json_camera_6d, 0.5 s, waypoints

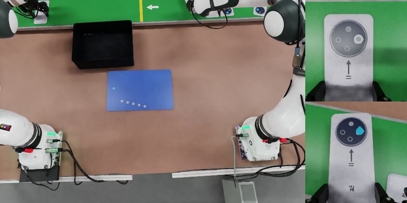R 240 -528 1145, -11 -2 99, 95 -29 10, 73. L -646 -499 1182, -2 19 98, 100 -5 3, 73. Camera 1029, 0 -31 -95
{"right": {"position": [0.240, -0.528, 1.145], "rotation": [-0.283, -0.958, -0.048, 0.953, -0.287, 0.100], "gripper": 0.073}, "left": {"position": [-0.646, -0.499, 1.182], "rotation": [-0.056, -0.981, 0.185, 0.998, -0.051, 0.035], "gripper": 0.073}}

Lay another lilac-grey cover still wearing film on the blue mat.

{"right": {"position": [0.240, -0.528, 1.145], "rotation": [-0.283, -0.958, -0.047, 0.953, -0.286, 0.100], "gripper": 0.060}, "left": {"position": [-0.646, -0.499, 1.184], "rotation": [-0.053, -0.983, 0.178, 0.999, -0.051, 0.020], "gripper": 0.060}}
